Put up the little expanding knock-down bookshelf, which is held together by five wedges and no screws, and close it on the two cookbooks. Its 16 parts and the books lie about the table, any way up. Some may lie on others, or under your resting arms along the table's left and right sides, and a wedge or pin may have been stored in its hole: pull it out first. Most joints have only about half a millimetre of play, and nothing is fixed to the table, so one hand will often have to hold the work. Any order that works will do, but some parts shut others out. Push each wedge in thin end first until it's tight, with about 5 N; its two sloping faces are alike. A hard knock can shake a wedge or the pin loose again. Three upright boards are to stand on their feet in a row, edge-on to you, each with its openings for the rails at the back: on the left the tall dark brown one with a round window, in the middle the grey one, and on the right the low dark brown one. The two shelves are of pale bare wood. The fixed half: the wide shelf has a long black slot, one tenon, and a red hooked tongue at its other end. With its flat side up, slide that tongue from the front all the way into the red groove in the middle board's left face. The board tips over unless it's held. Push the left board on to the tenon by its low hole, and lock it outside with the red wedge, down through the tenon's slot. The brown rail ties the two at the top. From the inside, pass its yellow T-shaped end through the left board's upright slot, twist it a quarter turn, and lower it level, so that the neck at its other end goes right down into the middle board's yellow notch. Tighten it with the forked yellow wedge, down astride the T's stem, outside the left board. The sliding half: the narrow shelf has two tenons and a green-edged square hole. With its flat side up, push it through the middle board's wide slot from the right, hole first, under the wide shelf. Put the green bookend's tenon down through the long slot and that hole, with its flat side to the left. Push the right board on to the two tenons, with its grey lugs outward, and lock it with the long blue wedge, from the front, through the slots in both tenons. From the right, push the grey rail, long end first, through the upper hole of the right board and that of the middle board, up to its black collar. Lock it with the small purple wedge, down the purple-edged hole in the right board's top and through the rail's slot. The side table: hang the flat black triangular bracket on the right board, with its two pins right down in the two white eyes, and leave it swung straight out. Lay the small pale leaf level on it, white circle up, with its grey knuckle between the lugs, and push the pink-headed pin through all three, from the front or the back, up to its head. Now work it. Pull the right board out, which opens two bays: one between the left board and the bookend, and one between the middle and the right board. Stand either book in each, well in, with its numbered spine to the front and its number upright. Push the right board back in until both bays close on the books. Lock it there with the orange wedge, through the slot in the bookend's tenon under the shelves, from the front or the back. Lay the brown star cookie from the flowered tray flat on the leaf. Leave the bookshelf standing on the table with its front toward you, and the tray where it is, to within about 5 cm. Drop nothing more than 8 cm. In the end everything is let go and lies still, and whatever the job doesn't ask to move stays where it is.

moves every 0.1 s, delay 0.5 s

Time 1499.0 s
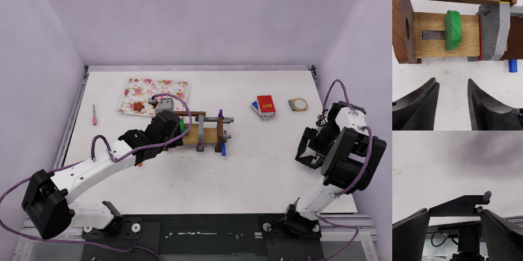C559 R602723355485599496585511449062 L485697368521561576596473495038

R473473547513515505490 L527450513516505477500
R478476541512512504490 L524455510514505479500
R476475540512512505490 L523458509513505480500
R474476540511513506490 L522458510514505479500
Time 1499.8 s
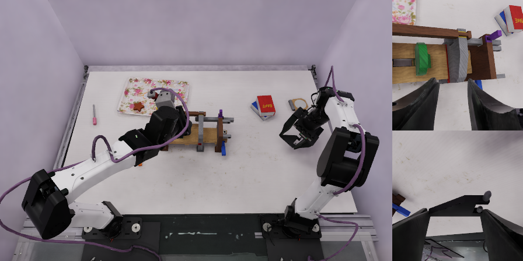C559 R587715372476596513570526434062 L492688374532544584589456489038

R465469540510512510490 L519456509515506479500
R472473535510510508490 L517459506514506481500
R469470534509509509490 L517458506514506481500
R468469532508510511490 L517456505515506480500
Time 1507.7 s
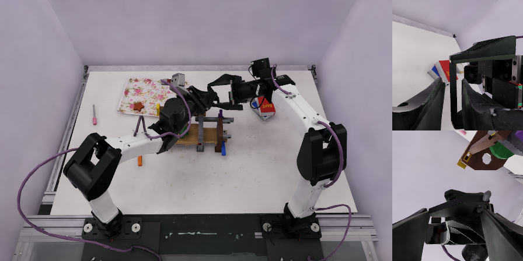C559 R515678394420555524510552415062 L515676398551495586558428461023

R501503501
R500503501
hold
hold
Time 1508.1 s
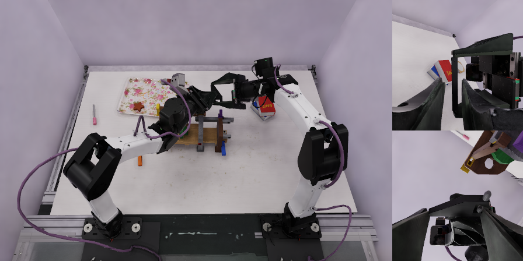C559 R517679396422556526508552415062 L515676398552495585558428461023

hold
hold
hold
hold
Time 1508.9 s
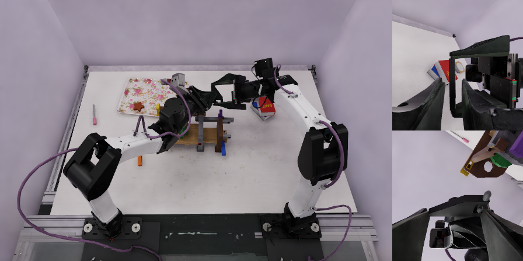C559 R517680396423557527508552415062 L515676398552495585558428461023

L500500500500500500477
L500500500500500500487
L500500499500500500495
L500500499500500500495
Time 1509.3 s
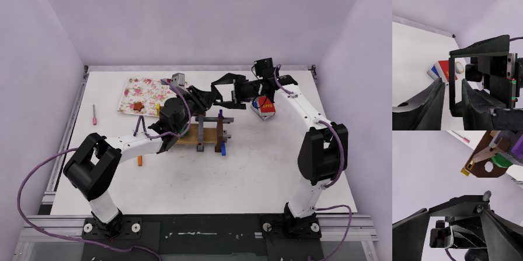C559 R517680397422557527508552415062 L515676398552494585557428460023

L500500499500500500495
hold
hold
hold
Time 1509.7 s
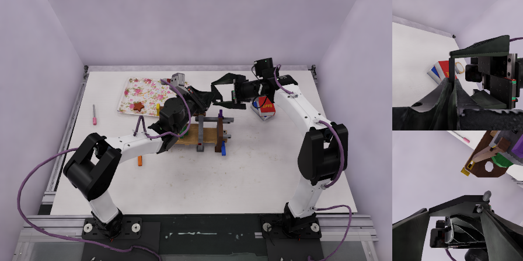C559 R517680397422557527508552415062 L515676398552494585558429460006

hold
R500501498500500500525
R500501498500499500525
R504499495499499499524
R508494493
R513489491
R518484490
R524475488
R527469486504498501500
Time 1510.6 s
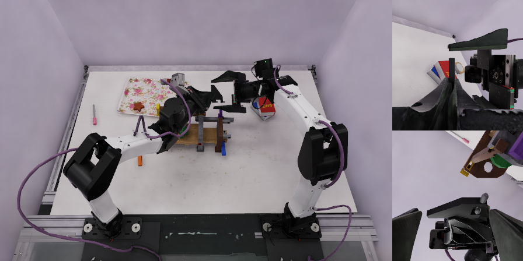C559 R517680396422557527508551415084 L515676398552494585558429460006

R532466489510494497500
R535464492517490493500
R529472497520489491500
R523484500520489491500
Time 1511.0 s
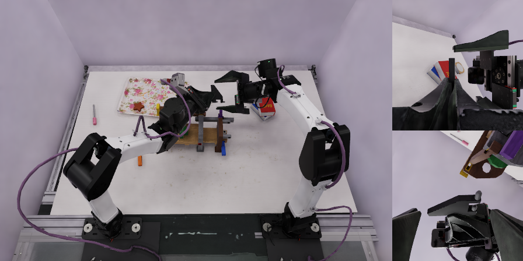C559 R521680396424559527506549413085 L515676398552494585558429460006

R517499501516490491500
R515502504516492491500
R516502508516493491500 L504505498498503504495
R517504511516494491500 L508508496496505507495
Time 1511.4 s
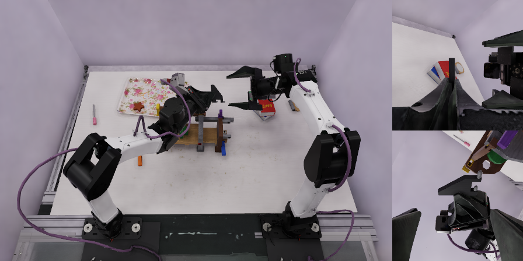C559 R531673396425559531508555417085 L515676398552494585558428460006

R518506514516494490500 L512511494494508510495
R519508516517495489500 L515512494493510512495
R525514520519494486500 L525502495494512514495
R530519525522494483500 L533493496495514515495
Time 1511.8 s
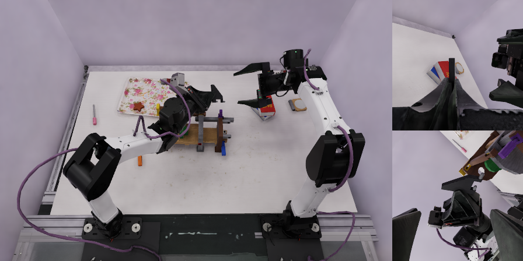C559 R537672397427559535518565426085 L515676398552494585557428460006

R536525527524493480500 L540490497496515516495
R539529528524493478500 L544498496495516517495
R540531527524492477500 L544514496494517520495
R540535525523492476500 L542524496493516522495
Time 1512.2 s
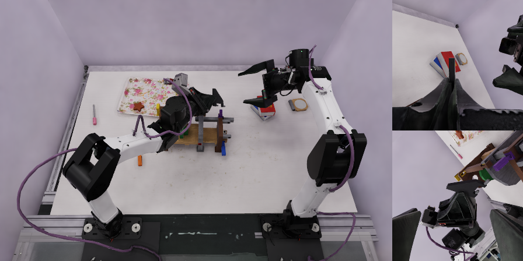C559 R542673398429559539524572435085 L517679396556502583560430462007

R542536524522492475500 L539525495494516522495
R543536524521492475500 L536521494495516522495
R532527520516493480500 L525519493496512517495
R533526519516493479500 L522521493497512517495
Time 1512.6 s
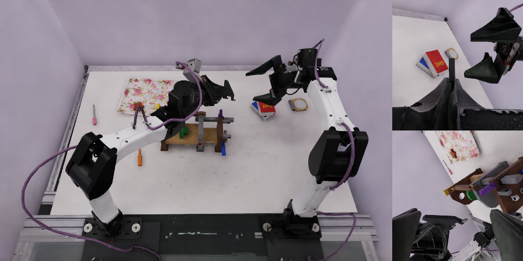C559 R551677404436560548537579452085 L527668396565506576560434454007

R534528518515493478500 L521524492497512518495
R529525515512494482500 L519522495498511515495
R535527517513494480500 L519522493498512515495
R538529517513494478500 L517525490498513516495
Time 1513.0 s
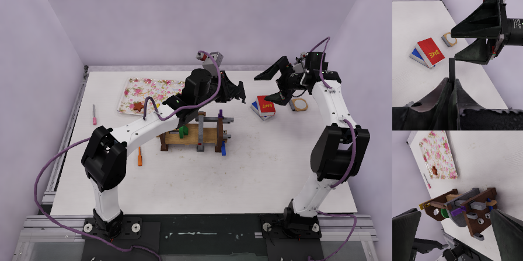C559 R564686410445561557556578470085 L539668396573519566562442447007

R532525514511494481500 L515521493499511514495
R536526515511494479500 L516522491500512514495
R539527516512494477500 L515526488499513515495
R533524513510495480500 L513524491499511513495
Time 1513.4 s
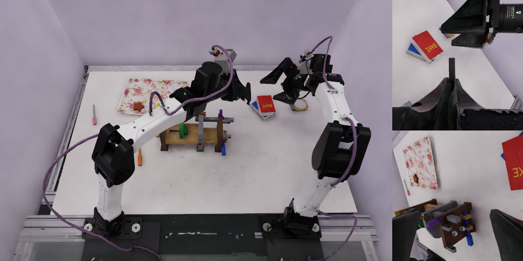C559 R570690413450562561566573481085 L543669395575526560564448443007

R537527513510495479500 L513526489500512514495
R541527514510494477500 L512529487500513515495
R535523513509494480500 L510525489500512513495
R540525513509494478500 L511526488500513513495
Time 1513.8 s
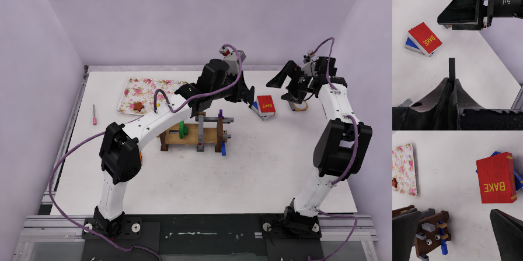C559 R579695416456562565577564490085 L547671393577534554563454438007

R541526512509494476500 L509529487499514514495
R535522511508495479500 L508525489499512512495
R539524511508495477500 L508528486499514513495
R543525512508495476500 L507532483499515514495
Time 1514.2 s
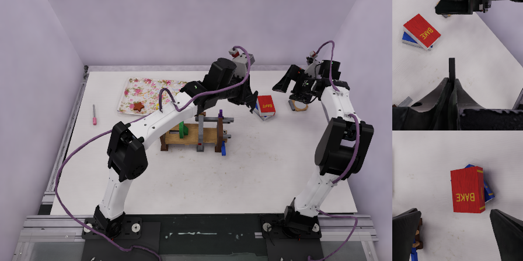C559 R589701419464563569587549500085 L551675391578541547561461431007

R537522511507495478500 L506528485500513512495
R540527511505496479500 L506532482500515513495
R540530511504496479500 L505535479499517514495
R534526510504497482500 L505530483499515512495
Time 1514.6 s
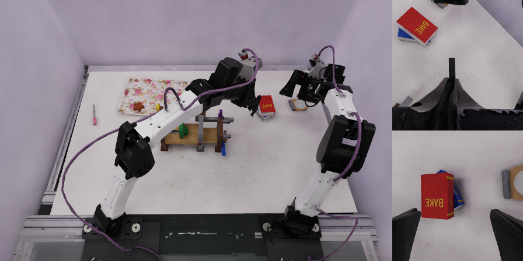C559 R597706420471563572593537506085 L552677389578547541559466427007

R531534511502497483500 L505533480499517512495
R526538514501497485500 L503535478499518512495
R523539517501497486500 L503533478500519512495
R519530514501498489500 L506536474501522512495
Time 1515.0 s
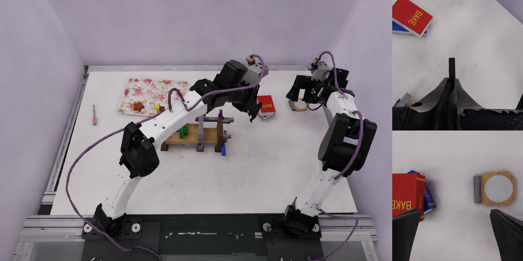C559 R606711422478563575597521511085 L554682385578553534554472421007

R515515510502499491500 L508540471502526512495
R512501508503499492500 L509542471504529511495
R511498507503500493500 L509543473505530510495
R510499506502500494500 L505537482508529507495
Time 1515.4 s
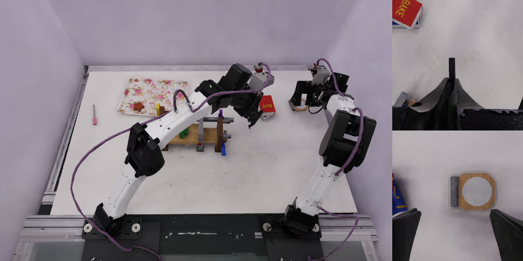C559 R613720424483564575599510514085 L555688381576560525546477414007

R509499505502500495500 L502531490510527504495
R507500505502500496500 L490525503512525502495
R506500504501500497500 L480525511512522502495
R504501503 L479520512508516502495
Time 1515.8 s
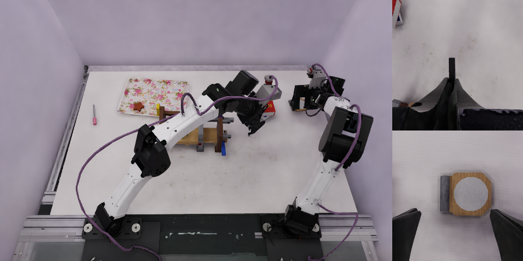C559 R615726426485565574599505515085 L558696375574566511527485405007

R502501502 L475504516506510500495
L477488514505507497495
R500497502 L478488508503506497495
R500496502 L479491505501505498495
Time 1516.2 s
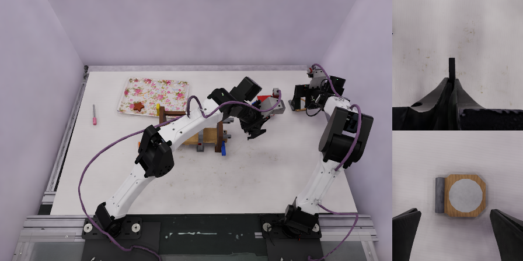C559 R617726427487565575599502515085 L558703373573568502508495400007

R500497501 L485493503500504498495
L487496500499504499495
L488497498499504499495
L487495496498504499495
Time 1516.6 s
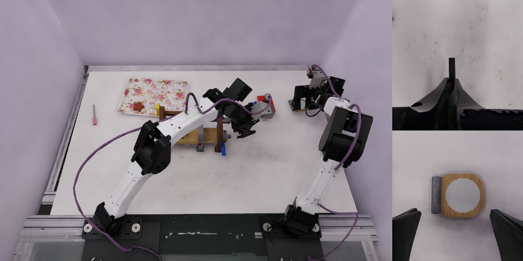C559 R617727427488565575599500515085 L550709378570571501501500400007

R499501499 L487493496498503498495
R499501499 L487491497499503498495
R498501499 L487492497499502498495
R499501499 L489493497499503498495
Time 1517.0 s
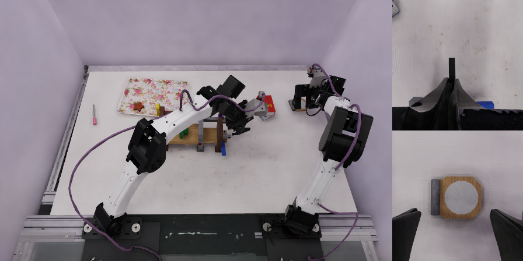C559 R618726427488564576599500515085 L547709380570571501501501400007

L492494497498503498495
L495495498498503498495
L496495497498503499495
L497495497498503499495
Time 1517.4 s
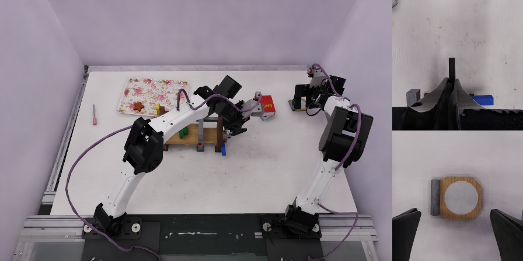C559 R618726427488564576599500515085 L543710380570572501501500400007

L497495496498503499495
L497495496498503499495
L497496497499503499495
L497496498
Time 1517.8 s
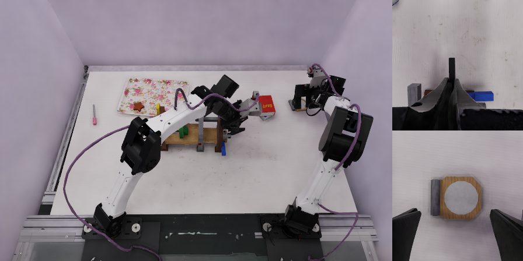C559 R618726427488564576599500515085 L542709380570571501501501400007

L498496498
L499496498
L500496499
L500496500
L500498500
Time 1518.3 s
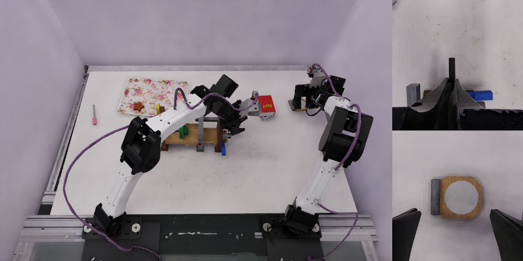C559 R618726427488565575599500515085 L542709379571571499499500400007

L501499501
hold
hold
hold
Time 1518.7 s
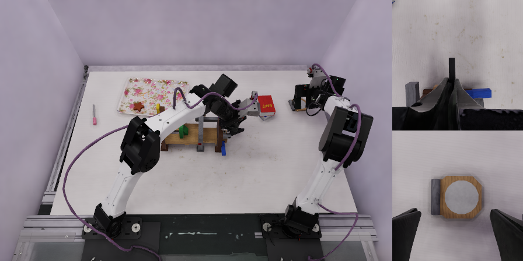C559 R618726427488565575599500515085 L541708379571571498498499400007

R500506506501500500500 L498501501
R501512512501501500500 L496500500499499501495
R501512513 L495500500
R500512516 L494500501
R499507517503501499500 L494500501
R499503519504501498500 L494500501
R499500517504501498500 L495500500
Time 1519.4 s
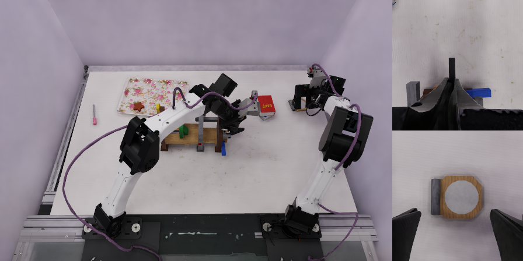C559 R618727427488565575599500515085 L541708379571570498498499400007

R500501514504501498500 L494502499
R498501513503501498500 L494503499
R498500514503501498500 L493503499
R497502514503501498500 L493503499
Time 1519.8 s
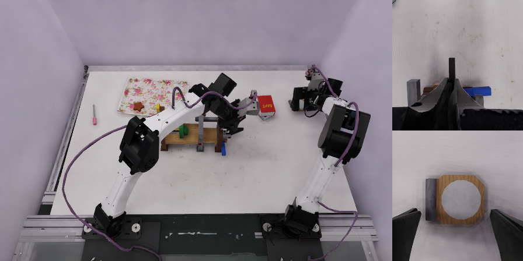C559 R618733429488566574599502515085 L540707379571570498499499400007

R497504514502501498500 L493503499
R498504513502501498500 L494503498
R498500512503501498500 L494503498
R499499510503502498500 L496503499
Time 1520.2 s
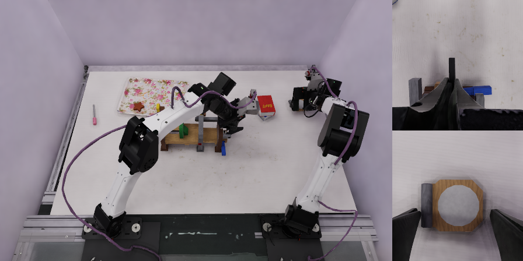C559 R619734430488566574599502515085 L540707379571570499499499400007

R498498508502502498500 L498503500
R498499507502502498500 L500502500
R498499507 L500503500
R498499507 L500502499
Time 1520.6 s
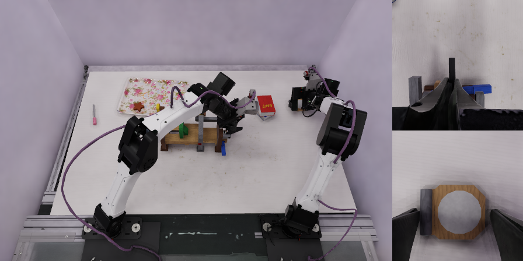C559 R618736432487566574599502515085 L539707379571571498499499400007

R498499506 L501502499
R499500504 L501502499
R501499502
R502499501
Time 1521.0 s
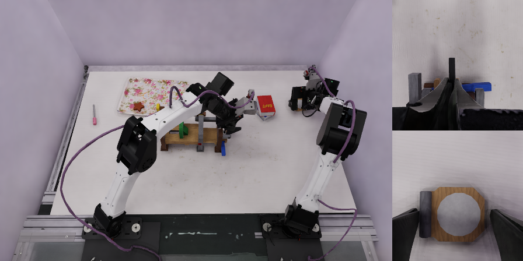C559 R618736433488566575599502515085 L538707379571571498499499400007

hold
hold
hold
R500500500500499501460
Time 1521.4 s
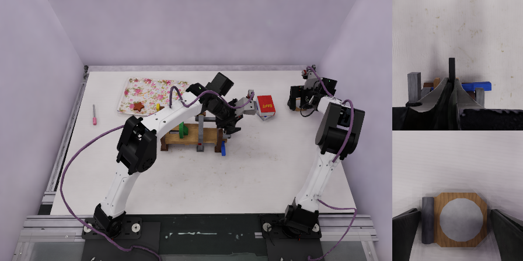C559 R617736434489565575599500514085 L538707379570571498499499400007

R500500500500499501460 L501502499500501500495
R499500500500499500460 L501502499
R498500500500499500460 L501503499
R498500500500499500460 L501504499
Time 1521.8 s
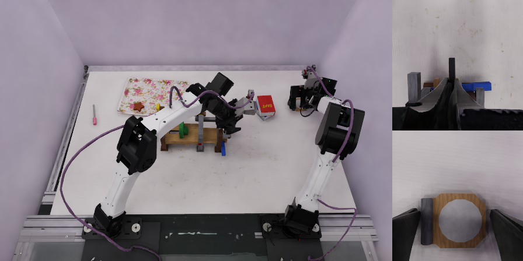C559 R618736435490565576599500513085 L538707379570571498499499400007

L501505500
L501505500
L501505500
L501506500
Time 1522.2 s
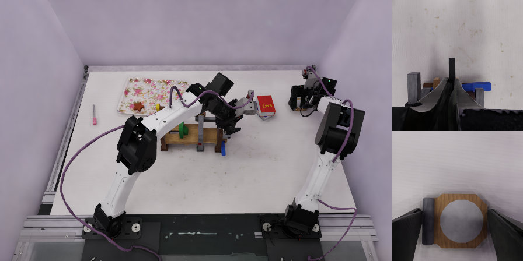C559 R618736435490565576599500513077 L538708379570571498499499400007

L501508500
L501508500
L500510499
L500508499
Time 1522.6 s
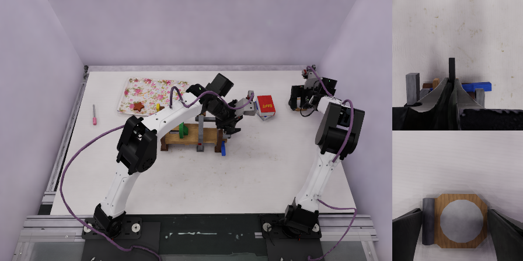C559 R618736435490565576599500513077 L538708379570571498498499400007

L500504499
L500502499
L500502499
L500502499
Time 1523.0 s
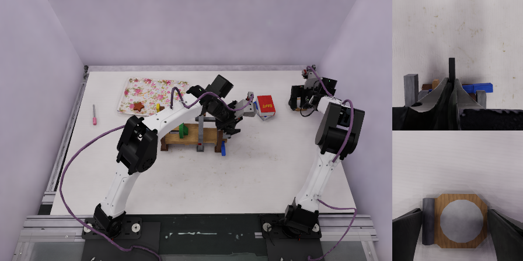C559 R618736435490565576599500513077 L538710379570571498498499400007

L500502499
L500502499
L500502499
L500502499
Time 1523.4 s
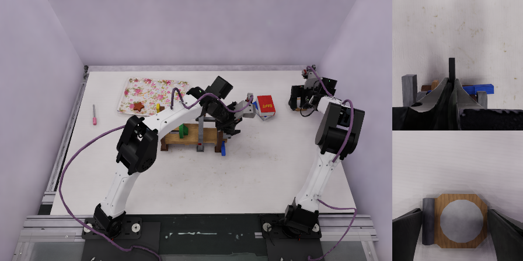C559 R617736435490564576599500513077 L538711379571571498498499400007

L500502499
L499502500
L499502500
L499502500
L499503499499500501517
L498503499499500501517
L497499498499500502515
L497494497
L498487497
L499479500
L501466503
L503457505502499498500
R499495498499500501490 L499460500497498498500
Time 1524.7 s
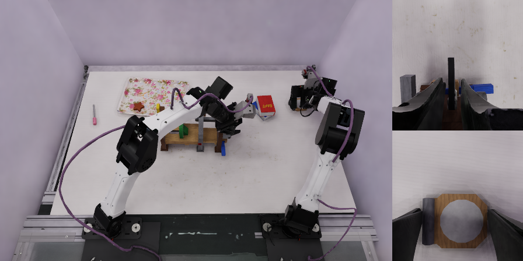C559 R617736435490564576599500514077 L538712379570571497498498400022

R499491497498501501490 L492472492490497499500
R498486496497501501490 L487479485483497500500
R497481496497501502490 L485477484480496498500
R486467498497503502490 L477468495479492495500
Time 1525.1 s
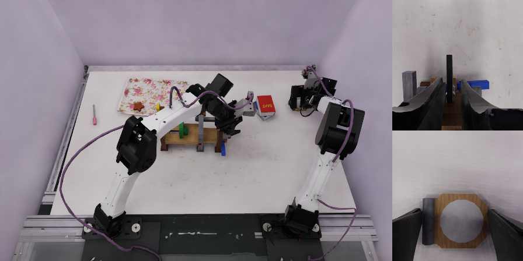C559 R617736435490564576599500514077 L537706379570571497498498400022

R475451502498504501490 L469463504477488493500
R466444503499504500490 L463466515481486494500
R462439503501505499490 L461468522485485494500
R466441500502507499490 L463473524489486495500
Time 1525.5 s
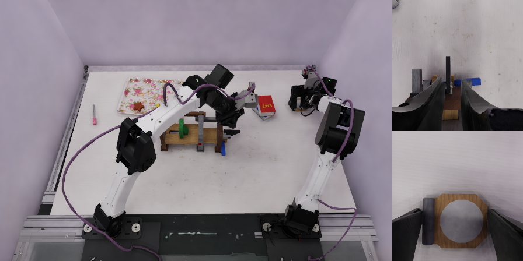C559 R617736434489566574599501514077 L537696377572569495499494400022

R481456497501508500490 L474479514492490496500
R485464495501509500490 L476480514495491497500
R487468493501510500490 L476482515497491497500
R483466491501510499490 L472482519498490497500
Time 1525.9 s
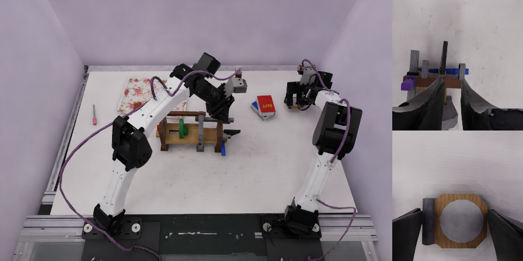C559 R609730434487570571599503515077 L528689380576565492509477403022

R478462491501509499490 L467482524499488497500
R471462487501509500490 L463483526500487498500
R471465483501509500490 L462486525500487499500
R473466481500511500490 L461489526501486499500
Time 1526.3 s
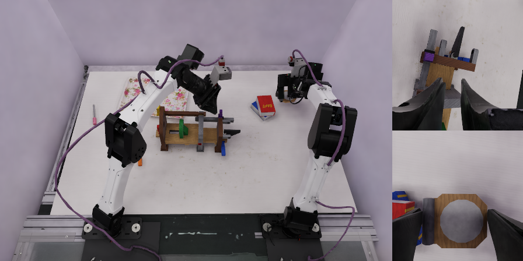C559 R599721434487570570599503515077 L519687386577564496520470407022

R482472482500510500490 L468492520500488500500
R482477478499511499490 L466494522501487500500
R482480475499512499490 L464493524503486501500
R479480470498513499490 L458494527504484502500
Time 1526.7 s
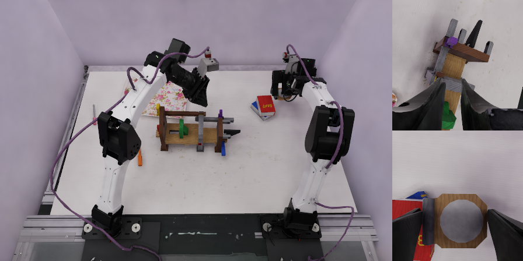C559 R590715433490570571599503512077 L509685394578563505531469410022

R485481474499512499490 L463493525505486502500
R484479473500512499490 L461492526506485502500
R486482470500513499490 L461494525506484502500
R485484465499515498490 L456495526506483502500
